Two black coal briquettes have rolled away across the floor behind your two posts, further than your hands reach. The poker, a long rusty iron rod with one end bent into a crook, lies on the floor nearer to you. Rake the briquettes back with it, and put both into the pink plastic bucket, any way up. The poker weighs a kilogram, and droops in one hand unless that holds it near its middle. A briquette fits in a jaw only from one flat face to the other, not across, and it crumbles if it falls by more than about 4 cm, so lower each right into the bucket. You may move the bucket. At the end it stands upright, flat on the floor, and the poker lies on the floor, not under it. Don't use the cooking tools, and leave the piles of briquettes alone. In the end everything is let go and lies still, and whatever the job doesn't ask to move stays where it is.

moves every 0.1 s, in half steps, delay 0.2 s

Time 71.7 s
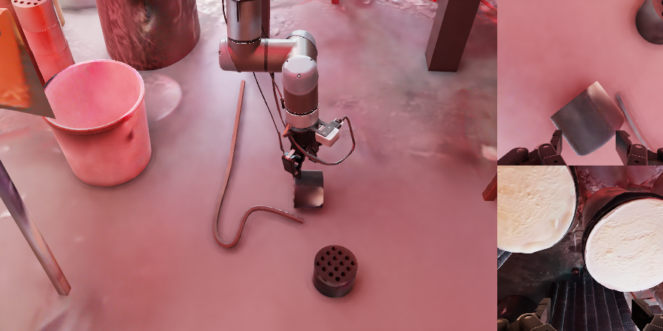C550 R681515704505589546401500511088 L532772474508600498433504426063

L504498499505568505500
L506498499505568505500
L506498497505568505500
L506498497505568505500
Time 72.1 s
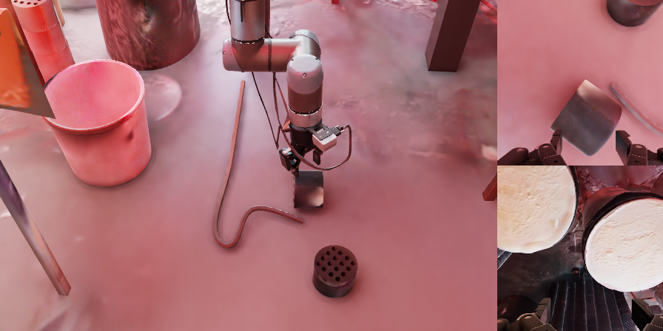C550 R681515704505589546401500511088 L533772474505600498415503448063

L506498497505568505500
L506498499505566505500
L506498499503560504500
L506498499503554504500
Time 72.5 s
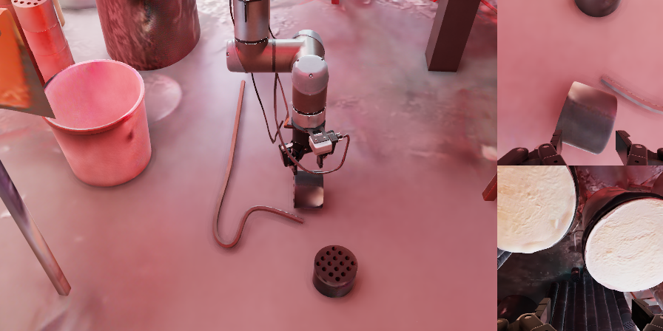C550 R681515704505589546401500511088 L533772474503600499403502474063

L504498497502538502500
L502498498500526502500
L502498498500514502500
L500498498500508500500
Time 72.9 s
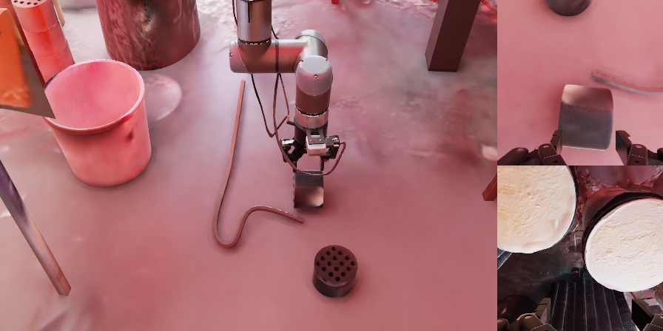C550 R681515704505589546401500511088 L534772474501600500400501498063

hold
hold
hold
hold
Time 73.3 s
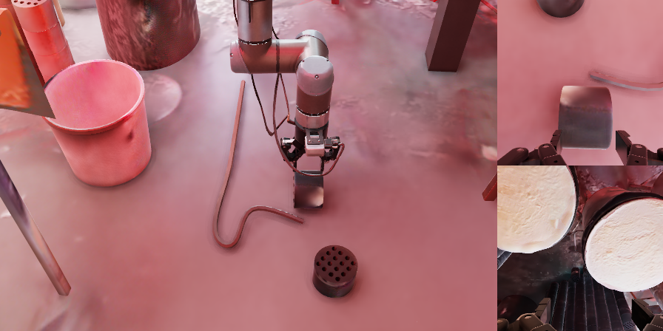C550 R681515704505589546401500511088 L534772474501600500400501501063

hold
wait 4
L502512498500500502525
L503524495500502502525
L505536493500506502525
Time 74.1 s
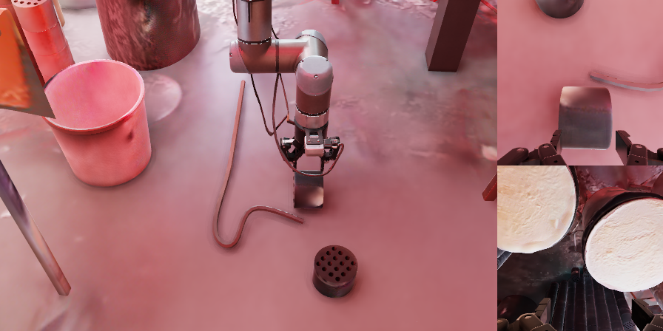C550 R681515704505589546401500511088 L534772474501600500400501501063

L506540497500506502525
L506544499500506502512
L504544499
L504544501
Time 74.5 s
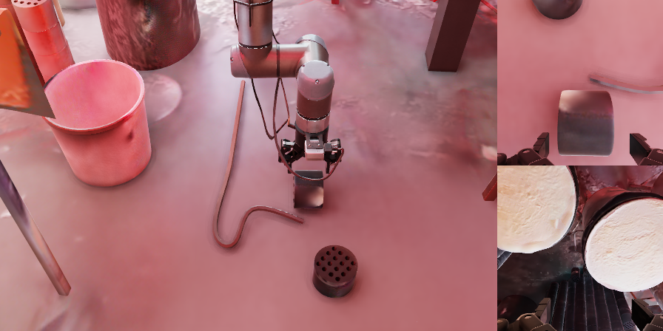C550 R681515704505589546401500511088 L534775472500600500400500503088

L503542504
L503538504
L503536504
L503532504
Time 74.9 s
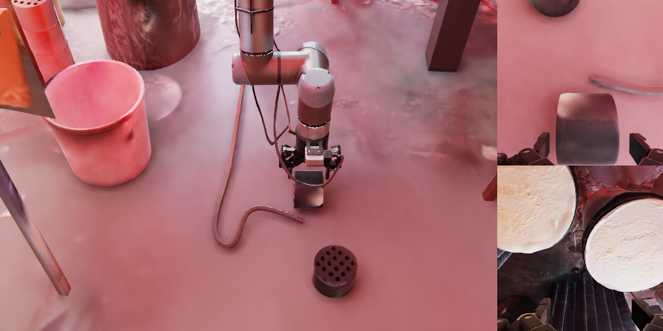C550 R681515704505589546401500511088 L534779472500600500400500504088

L503530504
L503528504
L503522506
L501520506
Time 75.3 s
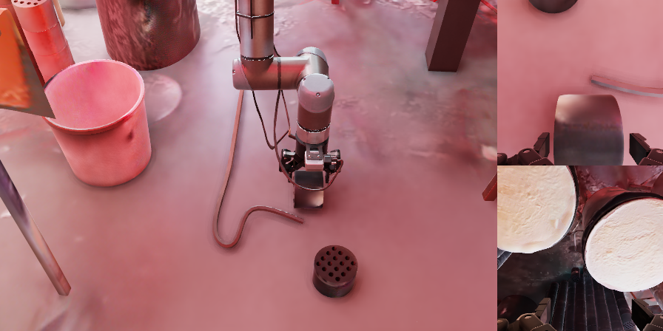C550 R681515704505589546401500511088 L534783471500600500400500504088

L501520506
L501518506
L501518506
L501518506
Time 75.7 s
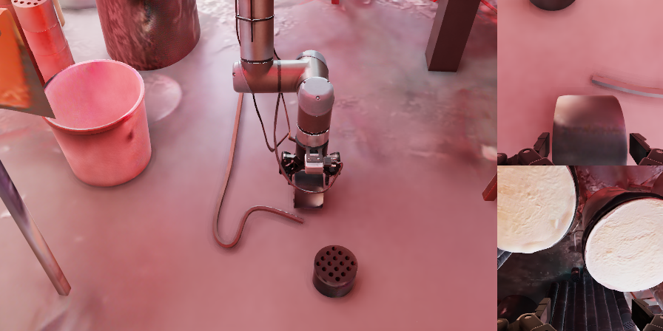C550 R681515704505589546401500511088 L535785471500600500400500504088

L501516506
L501516506
L501514504
L501514504
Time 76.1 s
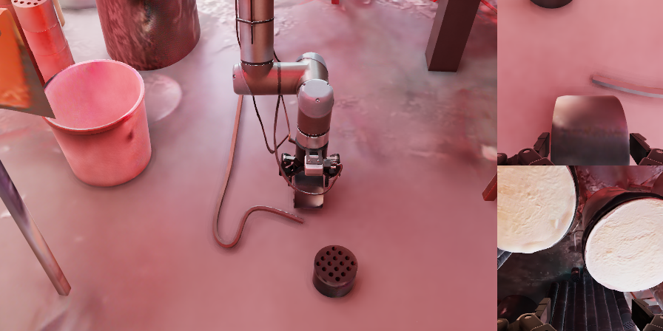C550 R681515704505589546401500511088 L535787472500600500400500504088

L501514504
L501514506
L501512506
L501512506
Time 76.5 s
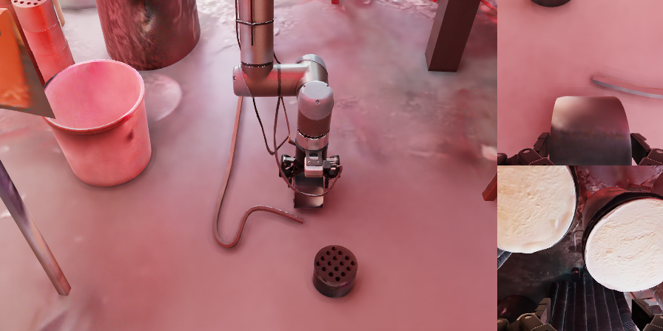C550 R681515704505589546401500511088 L535788471500600500400500504088

L501512506
L501512506
L501512506
L501512506
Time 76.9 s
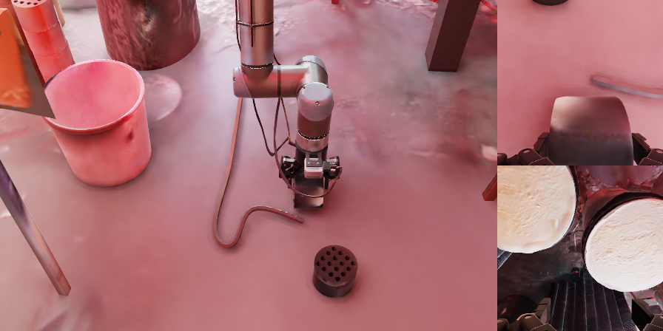C550 R681515704505589546401500511088 L535789471500600500400500504088

L501510506
L501510506
L501508506
L501506504
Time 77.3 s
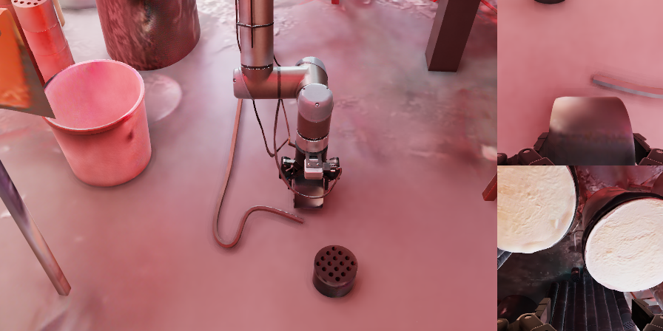C550 R681515704505589546401500511088 L535790472500600500400500504088

L501504504
L501504504
L501504504
L501504504
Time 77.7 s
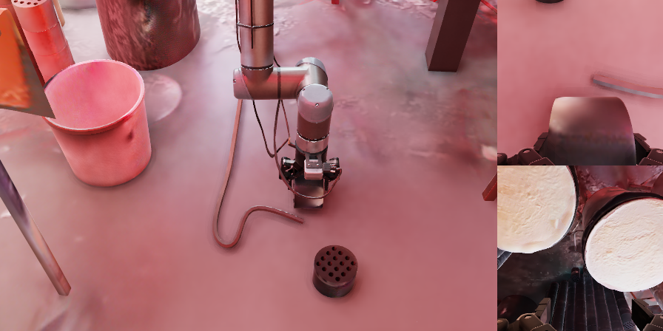C550 R681515704505589546401500511088 L534790472500600500400500504088

L503502504
hold
hold
hold
hold
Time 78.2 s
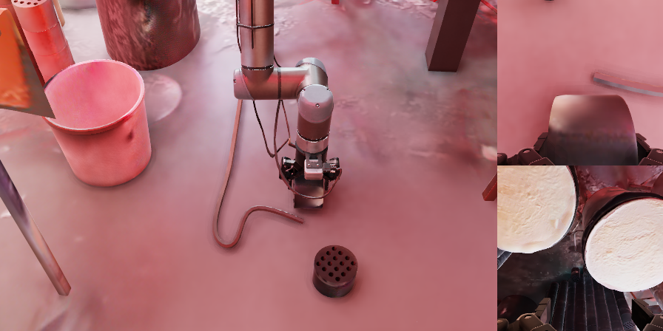C550 R681515704505589546401500511088 L535791472500600500400500504088

hold
L500496498500502500460
L499496496500502500460
L499494496500502500460
L499492494
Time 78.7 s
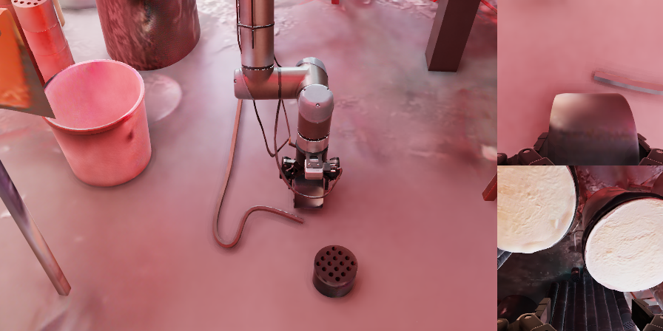C550 R681515704505589546401500511088 L535791473500600500400500504088

L499492496500500500460
L499490496500500500460
L499488494500500500460
L499486496
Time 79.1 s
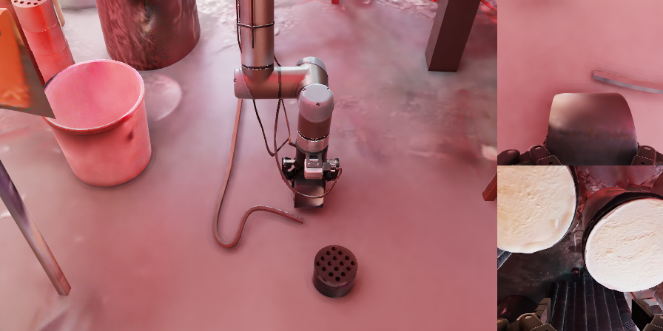C550 R681515704505589546401500511088 L535790473500600500400500505074

L499476494
L499466496
L499458496
L499452496
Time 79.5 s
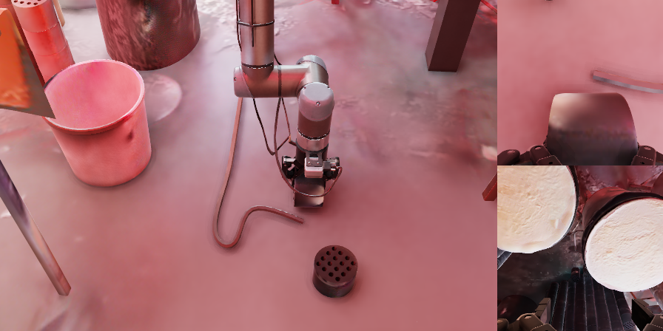C550 R681515704505589546401500511088 L535788473500600501400500505074

L499450496
L499448496
L499450496
L499462496
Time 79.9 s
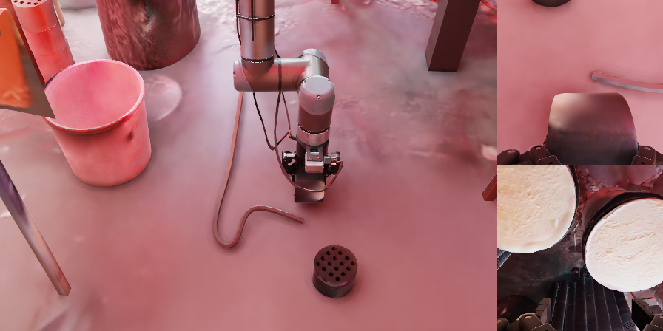C550 R681515704505589546401500511088 L535784473500600501400500505074

L499474494
L499484494
L499490494
L499494496
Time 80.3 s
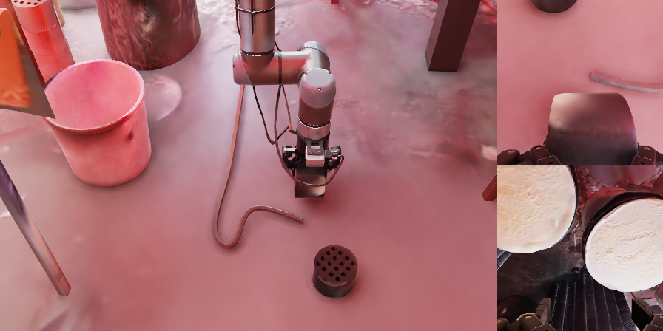C550 R681515704505589546401500511088 L535779473500600501400500505074

L499496496
L499498496
hold
hold
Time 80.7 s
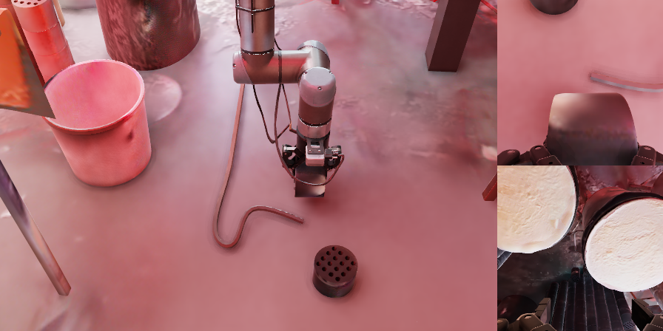C550 R681515704505589546401500511088 L535778473500600501400500505074

hold
L483492495500506500490
L433470487502524500490
L361434482506552501490
L274390484508584501490
L299402488508576501490
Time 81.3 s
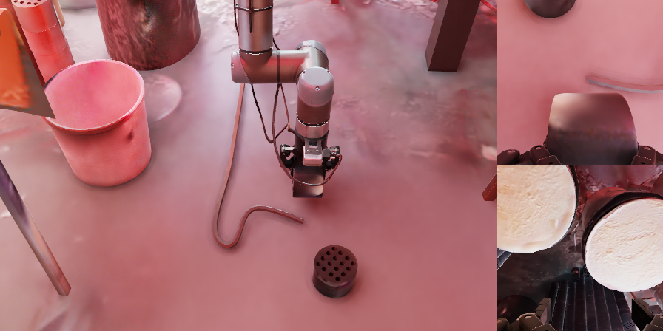C550 R681515704505589546401500511088 L532777471500600501400500508074

L238370509511598502490
L300400516508576501490
L242366547513600502490
L303394544510578500490
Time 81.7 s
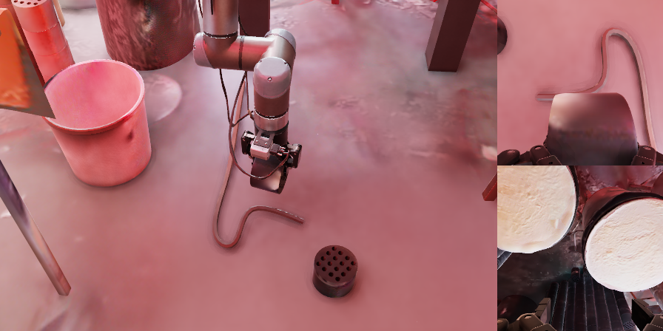C550 R681515704505589546401500511088 L507765469500600504408498540074

L247358585514604502490
L306388572510580500490
L265354618514604502490
L322388598510580500490
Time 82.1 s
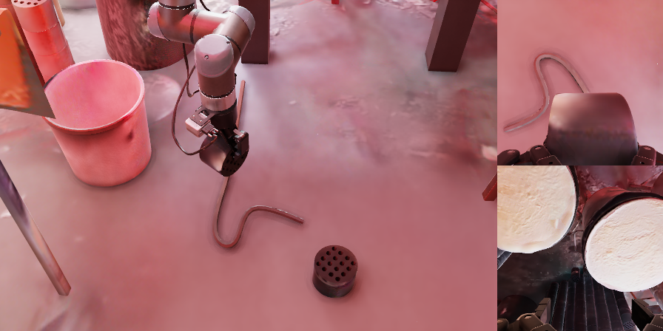C550 R681515704505589546401500511088 L479750474502600508429496570074

L295358641513600502490
L347392614510576500490
L335370650513592502490
L341364670514596502490
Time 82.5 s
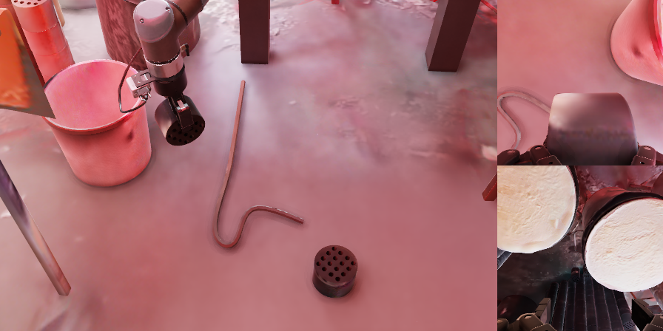C550 R681515704505589546401500511088 L454735487505599511460492591074

L378390641512578500490
L394396640512574500490
L426420612508558501490
L451446582506540499490
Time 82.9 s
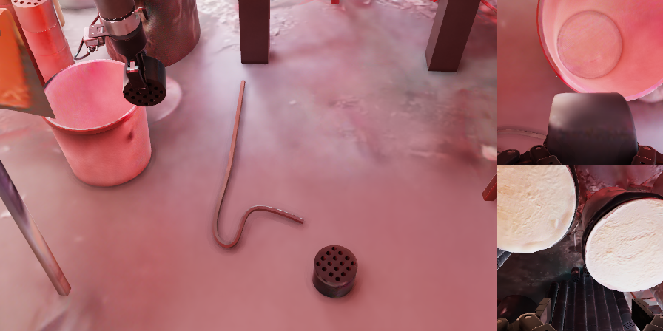C550 R681515704505589546401500511088 L435720504509599514496487599074

L473466553504526499490
L487482531502514500490
L495492515502506500490
L499496508
